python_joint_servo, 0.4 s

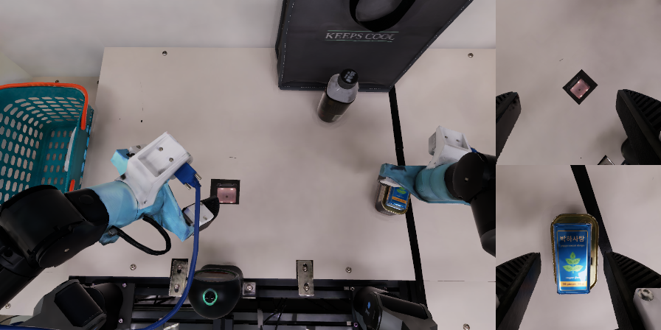R joints -15 76 -48 -1 58 7, 240 -349 234, 16 -6 -99, -34 -94 0, 62. L joints -43 66 -59 -1 55 3, 223 79 347, 38 -39 -84, -72 -70 0, 92. Camera 111 -27 840, 28 1 -96, 1 -100 -1
right.servo_j([-0.257, 1.322, -0.840, -0.024, 1.005, 0.123])
right.gripper.move(0.062)
left.servo_j([-0.750, 1.153, -1.038, -0.020, 0.963, 0.059])
left.gripper.move(0.092)

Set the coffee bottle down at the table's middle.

right.servo_j([-0.083, 1.242, -1.043, -0.015, 1.054, 0.098])
right.gripper.move(0.088)
left.gripper.move(0.093)
